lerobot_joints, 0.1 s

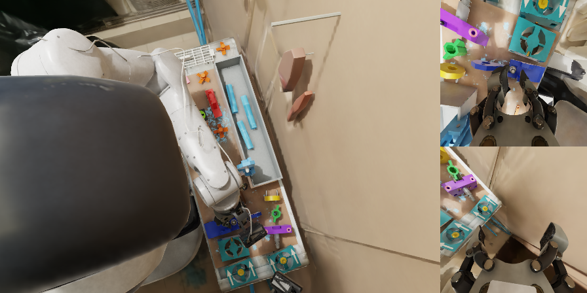R joints -115 -62 116 -134 -78 -43 45, 357 -329 181, 72 19 -66, 61 -63 49, 121. L joints 50 -76 -14 -102 53 5 -67, 243 -110 56, 8 -43 -90, -95 -32 7, 19. Camera 216 -62 1056, 5 18 -98, 97 -25 0
{"right_j1.pos": -114.6, "right_j2.pos": -61.5, "right_j3.pos": 115.8, "right_j4.pos": -134.0, "right_j5.pos": -77.7, "right_j6.pos": -42.7, "right_j7.pos": 44.5, "right_grip.pos": 100, "left_j1.pos": 49.7, "left_j2.pos": -76.5, "left_j3.pos": -13.9, "left_j4.pos": -101.5, "left_j5.pos": 52.9, "left_j6.pos": 5.2, "left_j7.pos": -67.5, "left_grip.pos": 16}

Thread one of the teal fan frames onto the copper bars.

{"right_j1.pos": -116.7, "right_j2.pos": -56.1, "right_j3.pos": 114.2, "right_j4.pos": -133.9, "right_j5.pos": -85.5, "right_j6.pos": -46.0, "right_j7.pos": 38.7, "right_grip.pos": 100, "left_j1.pos": 51.5, "left_j2.pos": -66.7, "left_j3.pos": -14.9, "left_j4.pos": -113.6, "left_j5.pos": 52.3, "left_j6.pos": 4.7, "left_j7.pos": -66.4, "left_grip.pos": 16}
